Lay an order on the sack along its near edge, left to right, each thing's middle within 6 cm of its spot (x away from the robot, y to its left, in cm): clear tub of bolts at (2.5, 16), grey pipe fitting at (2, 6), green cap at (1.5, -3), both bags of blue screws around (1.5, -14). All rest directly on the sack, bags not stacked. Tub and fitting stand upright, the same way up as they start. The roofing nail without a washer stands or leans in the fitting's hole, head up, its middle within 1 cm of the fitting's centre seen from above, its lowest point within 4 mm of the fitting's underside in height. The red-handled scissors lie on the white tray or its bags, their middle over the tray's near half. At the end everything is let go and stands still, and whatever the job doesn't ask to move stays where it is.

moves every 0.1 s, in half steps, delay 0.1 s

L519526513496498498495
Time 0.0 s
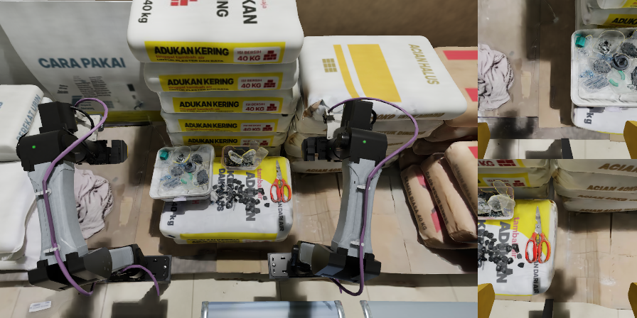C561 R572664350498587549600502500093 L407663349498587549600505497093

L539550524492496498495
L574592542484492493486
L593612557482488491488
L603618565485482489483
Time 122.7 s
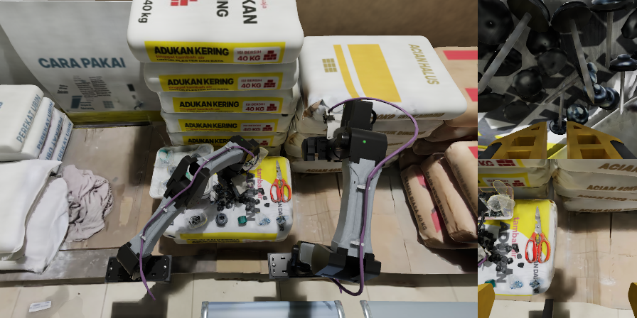C561 R572664350499587549600502500093 L496753360472596492423473442010

L504472500504500496500
L504472500504500496500
L504472500504500496500
L504472500504500496500
L504476500
L504484500
L502496498
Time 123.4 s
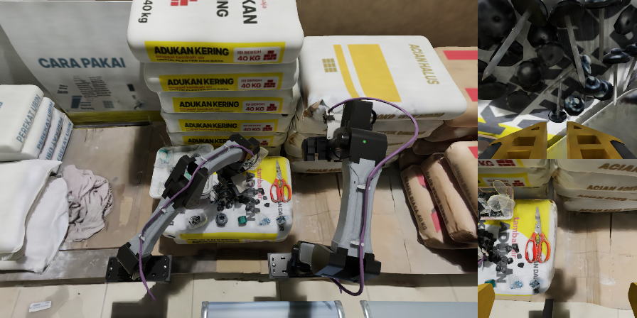C561 R572664350499587549600502500093 L496750360474596493423475441010

L500504498
L500506496
L500506496
L490538494496500504500
L483570489494500508500
L482578497496500504500
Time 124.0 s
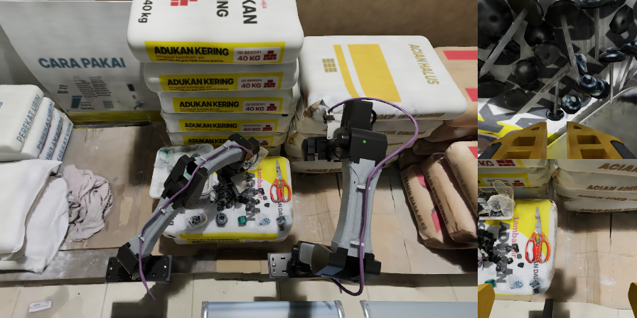C561 R572664350499587549600502500093 L495750359473596492423473442010

L490580509500500500500
L495576514
L495570514
L492568510
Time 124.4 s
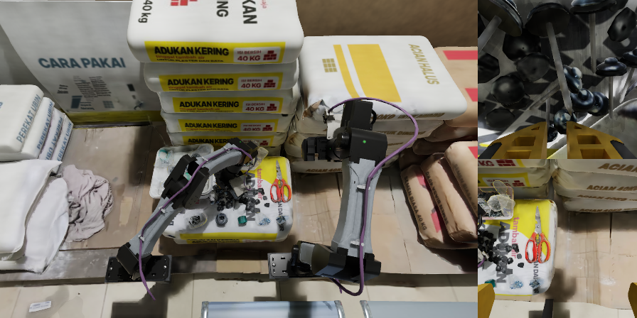C561 R572664350499587549600502500093 L494754358471595491423472442010

L490564507
L494556508500498500500
L494554506
L494554506
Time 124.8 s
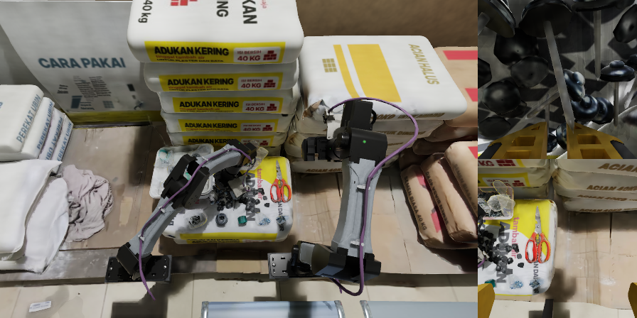C561 R572664350499587549600502500093 L493756358471595491423472442010

L494554506
L494554506
L494554506
L494554506
L494554506
L494554506
L494554506
L498520504
L502488500500500500500
L504478502
L508468502
L516468509502500498500
L523472515506500494500
L523486515506498494507
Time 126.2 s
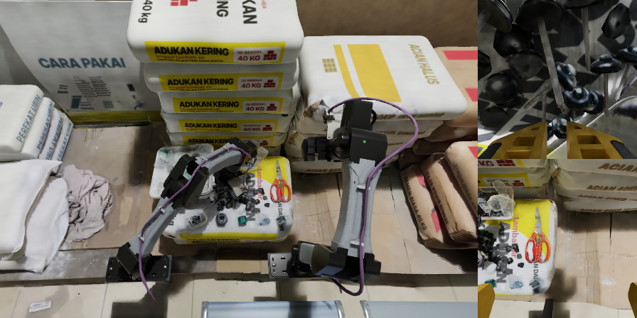C561 R572664350499587549600502500093 L493753358471595491423471443010

L523496515506498494507
L521498513506498494500
L516502509
L512506505
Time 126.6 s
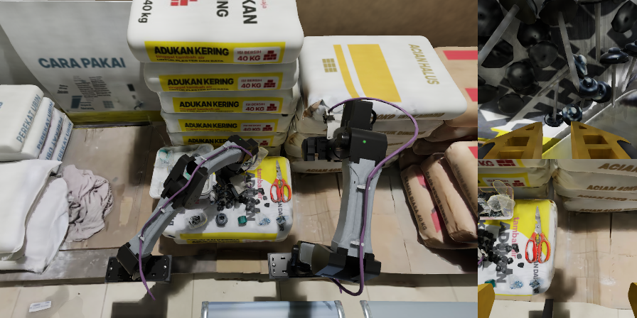C561 R572664350499587549600502500093 L495751360473596493423474442016

L512506505
L512506505
L512506505
L512506505
L512506505
L510506504
L510506504
L508506504
L506506506
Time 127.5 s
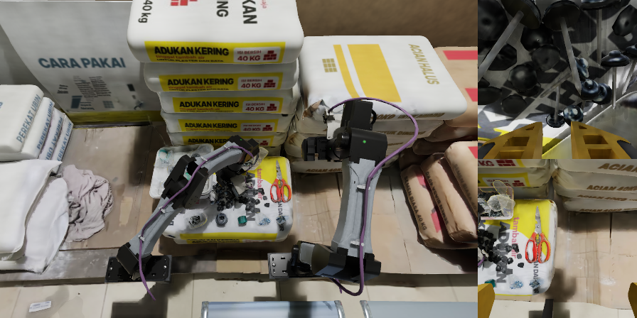C561 R572664350499587549600502500093 L495751359473596493423474442016

L506506506
L506508504
L506508504
L504508504
L506508504
L504508504
L504508504
L504508504
L504508504
L504508504
L504508504
L504508504
L504508504
L504508504
L504508504
L502516504
L500522502
L496530502
L492536500
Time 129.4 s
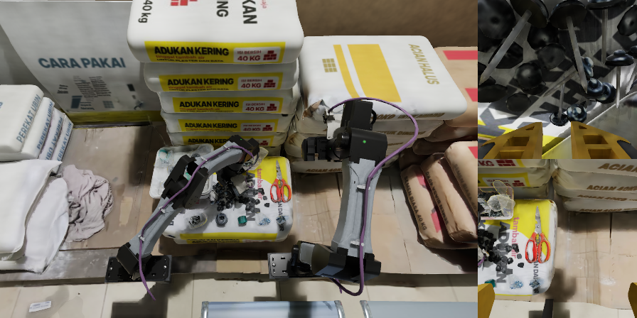C561 R572664350499587549600501500093 L496751360474596495423476441016

L488540495
L486540493
L488538493
L488536493
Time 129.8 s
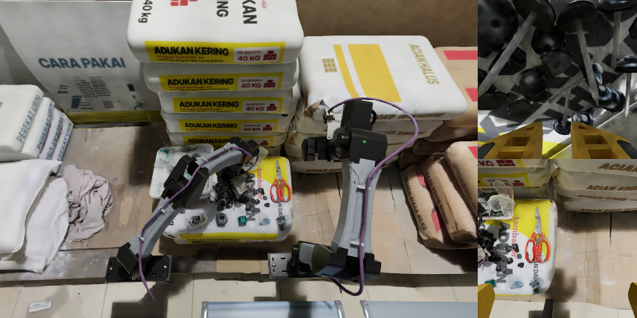C561 R572664350499587549600501500093 L496754360475597495423477441016

L488534493
L488534493
L488530493
L488528493
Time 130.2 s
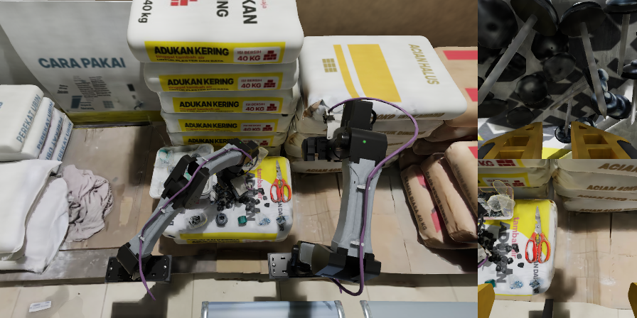C561 R572664350499587549600501500093 L496755360475597496422477441016

L488526491496502504500
L486526491496502504500
L486526491494502504500
L486526491494502504500
L486526491496502504500
L486526491496502504500
L488526491496502504500
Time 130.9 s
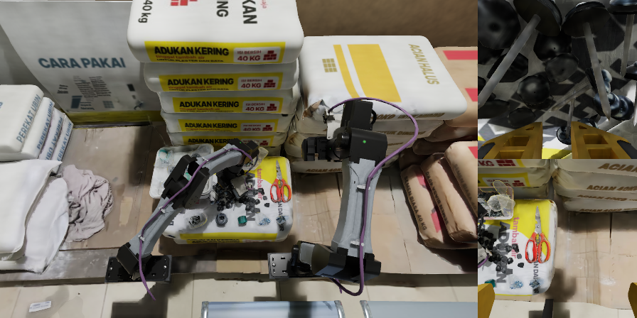C561 R572664350499587549600501500093 L496756360475597496422478441016

L488524491496502504500
L488524491496500504500
L486522493496500504500
L486524493496500504500
L488522493496502504500
L488522491496502504500
L488522491496502504500
L488524493496502504500
L486522493496502504500
L486522493496502504500
L488522491496500504500
L488522491496500504500
L488524491496502504500
L488522493496502504500
L486522493496502504500
L486522493496500504500
L488522493496500504500
L488524491496502504500
L485526489494502506500
L483528485494502506500
L481530485494502506500
L481534485494502506500
L485534489494500504500
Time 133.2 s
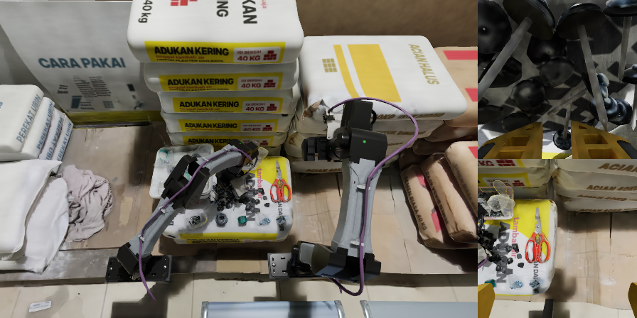C561 R572664350499587549600501500093 L495756360475597495423477441016

L486534491
L486534491
L485536489496502504500
L485536489494502504500
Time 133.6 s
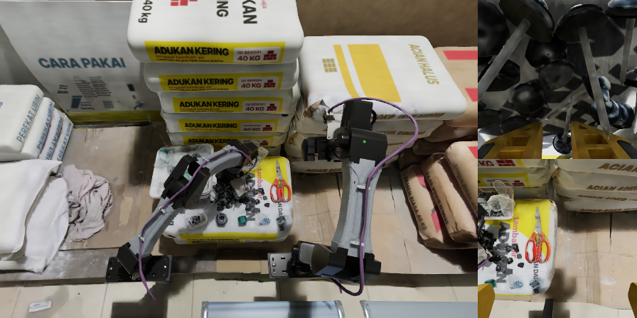C561 R572664350499587549600501500093 L495757360475597495423477441016

L485536489494502504500
L485536489494502504500
L485534489494502504500
L485534487494502504495
L485536487494502504495
L485536489494502504494
L486536491496502504495
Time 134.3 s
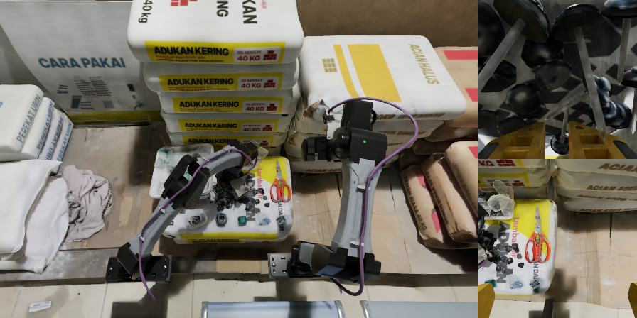C561 R572664350499587549600501500093 L495757359474596495423476441011

L488536491496502504495
L490536494498502502495
L492538496
L494538498
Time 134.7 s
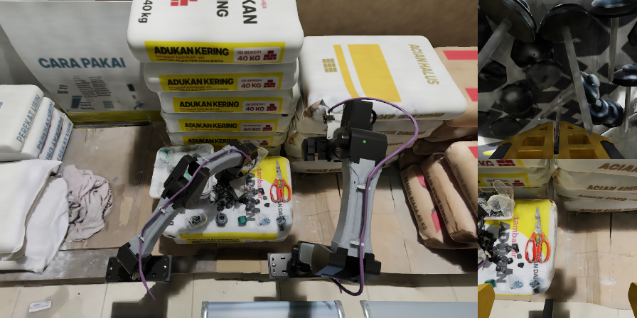C561 R572664350499587549600501500093 L494757359473596494423474442000

L494538498
L494538498
L494538498
L494538498
L494538498
L494538498
L494538498
L494538498
L494538498
L492538498
L492538498498500500509
L494538498498500500509
L494538496498500500508
L490536492
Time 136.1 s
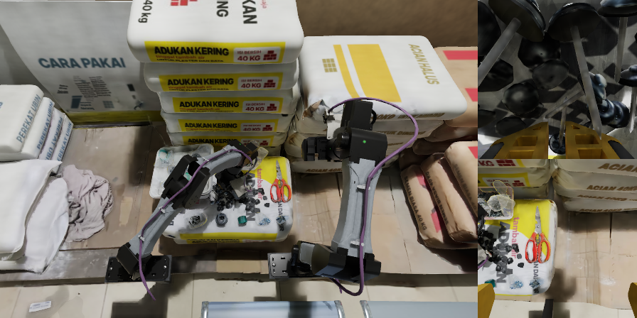C561 R572664350499587549600501500093 L495757359474596495423476441008

L490536492
L488536491
L488536491
L488536491
L488536491
L488536491
L488536491
L488536491
L488536491
L488536491
L485534487494502506500
L481532483492502508500
L477530479490502509500
L473528475488500509500
L473528473488500509500
L473528475488500509500
L473528475487502511500
L473528475487502511500
L473528475487502511500
L473528475488500509500
L473528475488500509500
L473528475488500509500
L487500489496502504500
L502470506502502496500
L502466506504500496500
L504462506504500494500
L504462506504502494500
L504464506504502494500
L502466506504502496500
L502468506
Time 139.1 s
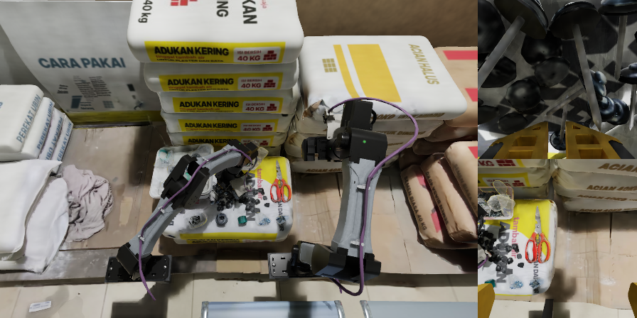C561 R572664350499587549600501500093 L495756359474597495423477441008

L502470504
L498480502500500498500
L496490498498500500500
L492502494496500502500
L488514491494502504500
L487522487492502506500
L483528485492502508500
L481536483490502509500
L479542481488500509500
L481538481490500509500
L481536483490500507500
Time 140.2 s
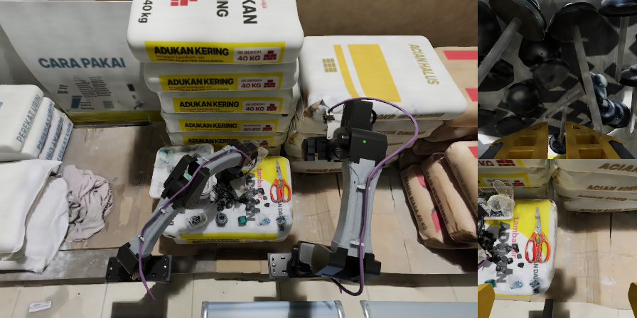C561 R572664350499587549600501500093 L495757359474596495423476441008

L481536483490502507500
L481536483490502507500
L481536483490502509500
L481536483490502509500
L481536483490502509500
L481536483490500507500
L492500494496500502500
L504464506504500494500
L500464504
L498466502502502496500
L496468500
L494470498502502498500
L492482496500502500500
L492492496498500502500
L490502492496500504500
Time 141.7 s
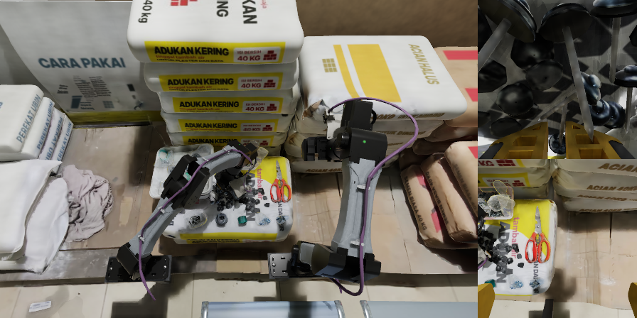C561 R572664350499587549600501500093 L494757359473596494423475441008

L487514489494500506500
L485520487492500506500
L483526483490500507500
L481532483490500507500
L479538481490502509500
L479538481490502509500
L479538481490500509500
L479538481490500509500
L479538481490500509500
L479538481490500509500
L479538481490500509500
L479538481488500509500
L479538481488500509500
L496492498498500500500
L511446515508502490500
L511442517510502491500
L511440517511502489500
L505446510508500490500
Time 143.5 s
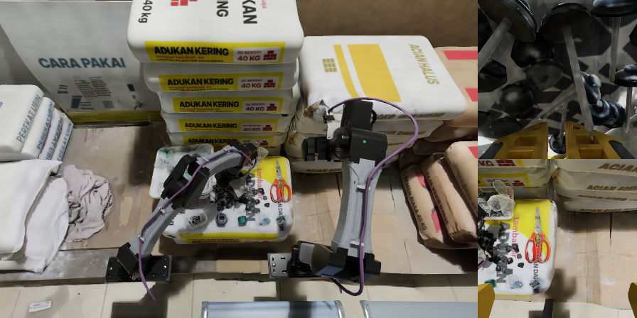C561 R572664350499587549600501500093 L494757359473596495423475441008

L500454504504500494500
L498464502
L498472500
L492490496498502500500
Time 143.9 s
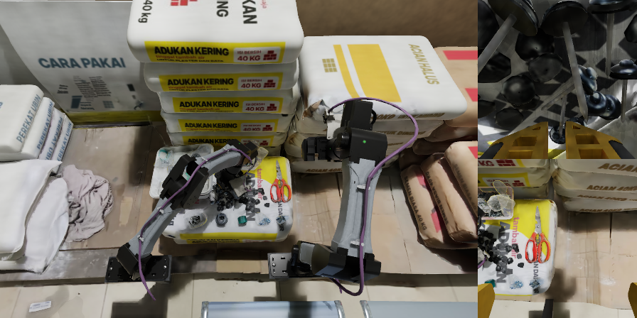C561 R572664350499587549600501500093 L494755359474596495423476441008

L490504494496502502500
L490510496496502504500
L488520491494502506500
L487526489492502506500
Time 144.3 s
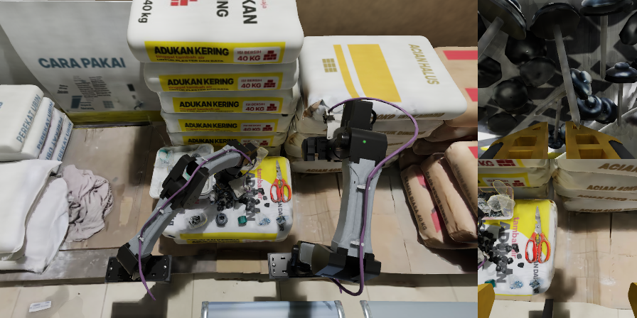C561 R572664350499587549600501500093 L494756358473596494423475441008

L487530487492500506500
L487526489492500506500
L485534487492500506500
L485532485492500506500
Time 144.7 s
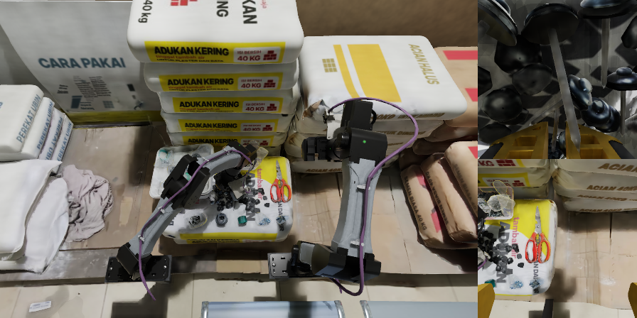C561 R572664350499587549600501500093 L493757358472596493423473442008

L485532487492500506500
L485532487492500506500
L485532487492500506500
L485532485492500506500
L485532487492500506500
L485532485492500506500
L485532485492500506500
L485532487492500506495
L485532487492500506495
L485532485490500507500
L485532485490500507500
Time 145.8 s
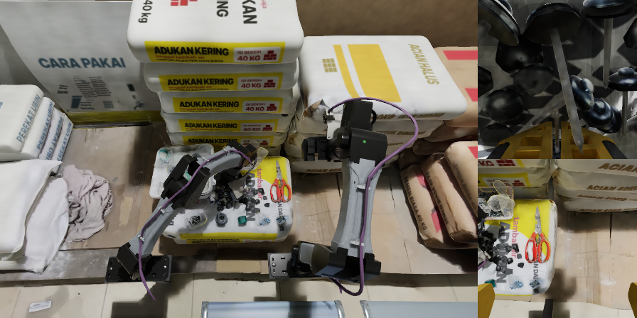C561 R572664350499587549600501500093 L493758358472596494423473442002

L485530485490500505500
L485530485492500506500
L485530485492500506500
L485532485492500506500
L485532485492500506500
L485530485492500506500
L485530485492500506500
L485532485492500506500
L485532485492500506500
L485530485492500506500
L494496502500500500500
L503460518506498492500
L503452522508498490500
L505444526510496491500
L507436530513498489500
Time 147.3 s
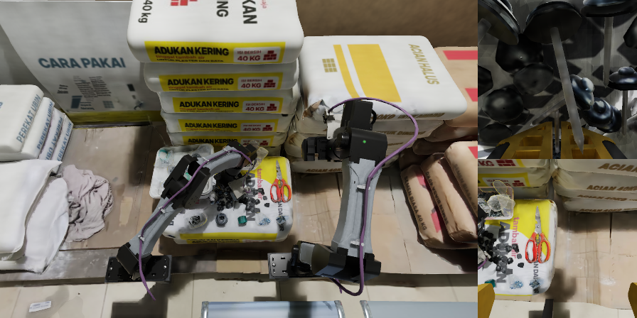C561 R572664350499587549600501500093 L493758358471596493423473442002

L512426531515498487500
L517424529515498485500
L519424527515498485500
L513454517508500490500
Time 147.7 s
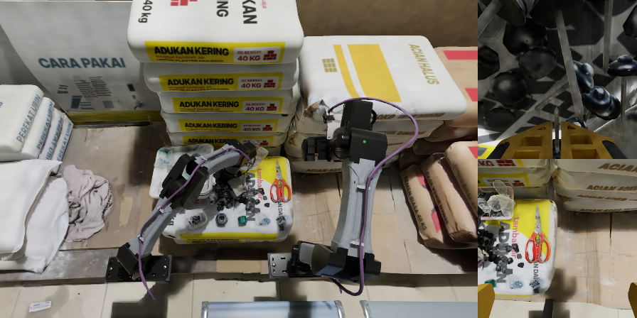C561 R572664350499587549600501500093 L493755359473596495423475441002

L506484506504500496500
L506488504
L506486506
L504486506
L504486506
L504486506
L506486504
L506486506
L506486504
L504486504
L504486504
L504486506
L504486504
L504486504
L504486504
L504486504
L504486504
L504486504
L504486504
L504486504
L504486504
L504488504
L504486504
L504486504
L504486504
L504486502
L516452499
L528418493506502498500
L529394473520522495500
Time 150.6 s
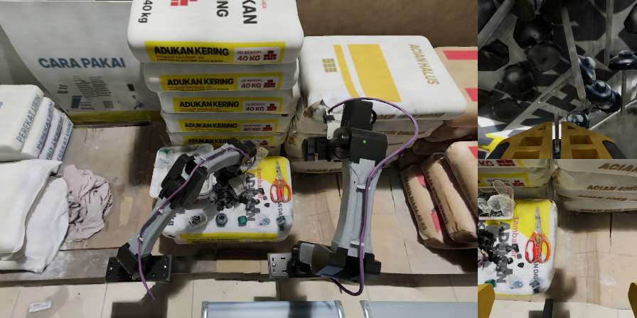C561 R572664350499587549600501500093 L494753360474597496423477440002

L525382445534544496500
L510394416550558498500
L512414422564566495500
L507446432578560502500
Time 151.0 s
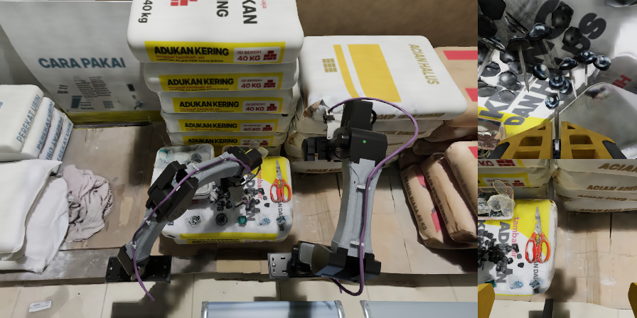C561 R572664350499587549600501500093 L495739346476596513412484455002

L505464440590550508500
L507472444597540513500
L503470444603532513500
L504484458600520507500
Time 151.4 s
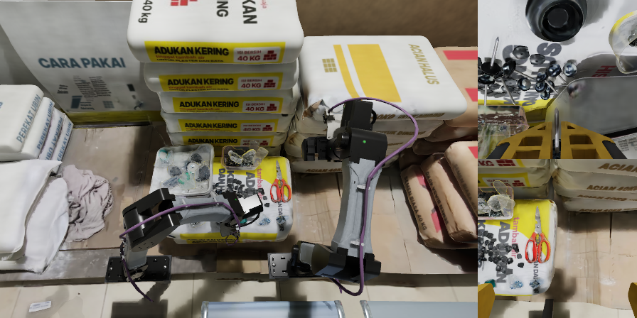C561 R572664350499587549600501500093 L491738326478582553403486481002

L501498470596512501500
L502516492578504496500
L496536504562500497500
L495520514542498494500
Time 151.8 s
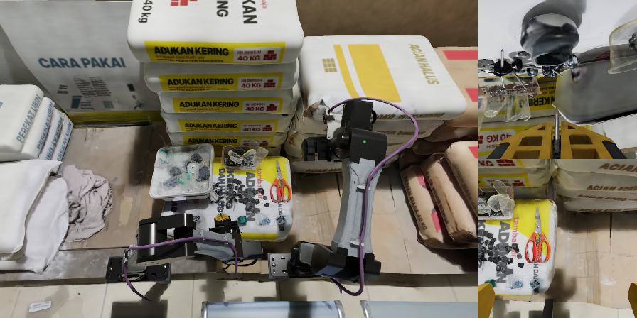C561 R572664350499587549600501500093 L491743318482555582402487487002

L501500514530500493500
L503488512520500493500
L502490508516502497500
L500494506512502499500
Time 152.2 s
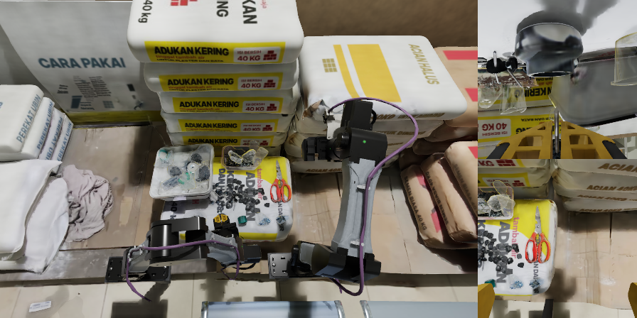C561 R572664350499587549600501500093 L491746319482547587402491484002

L500496506512502501500
L498496504510502502500
L498496504510502502500
L498496504510502502500
L498496504510502502500
L498496504510502502500
L498496504510502502500
L498496504510502502500
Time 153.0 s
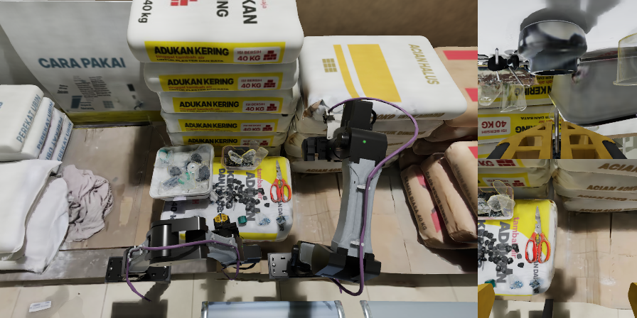C561 R572664350499587549600501500093 L491746320482546587402493484002

L496498504508502504500
L496500502506502504500
L496502502
hold
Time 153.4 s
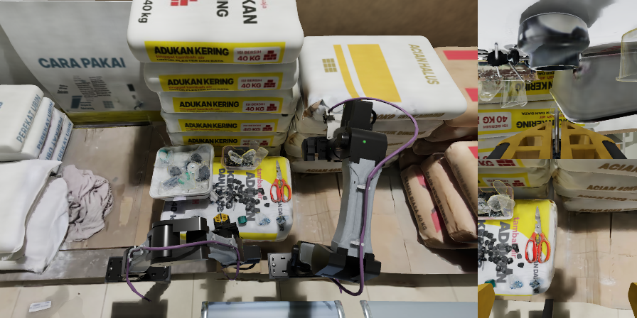C561 R572664350499587549600501500093 L491745320483543589402493484002

L496502500
L496504500
L496504500
L498504500
L498504500
L498504500
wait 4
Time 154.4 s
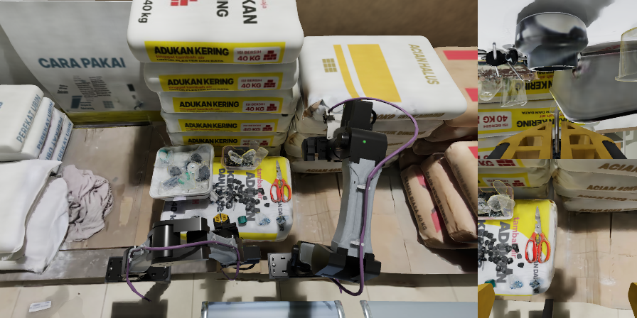C561 R572664350499587549600501500093 L491745320483542589402492485002

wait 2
L500512508500500502500
L499524514500498504500
L501534514
L505534512500500500500
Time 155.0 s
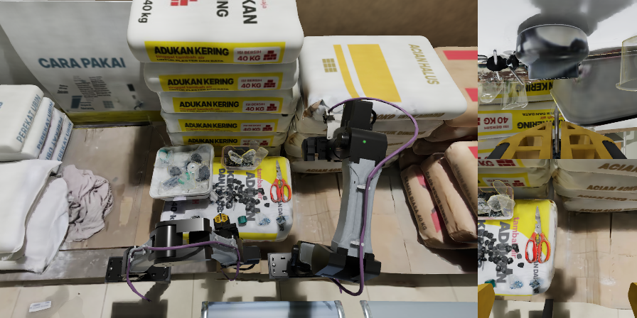C561 R572664350499587549600501500093 L491748320483542589402491485002

L509528510
L512524507500498494500
L508516506
L506508506
